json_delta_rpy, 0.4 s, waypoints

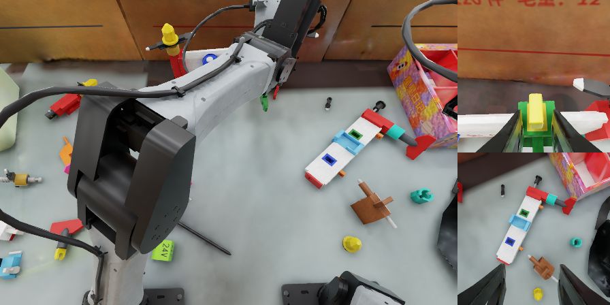R 244 -316 311, 47 -22 -85, -43 -90 0, 48. L 535 -71 185, 86 7 -50, 7 -100 -2, 28. Camera 80 6 553, 43 -1 -90, -3 -100 0

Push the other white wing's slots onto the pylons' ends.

{"right": {"position": {"x": 0.3, "y": 0.2, "z": -0.3}, "rotation": {"roll": -0.1, "pitch": 0.1, "yaw": 0.2}, "grip": 0.50}, "left": {"position": {"x": 0.3, "y": -0.1, "z": 7.9}, "rotation": {"roll": -0.8, "pitch": -1.3, "yaw": 0.1}}}
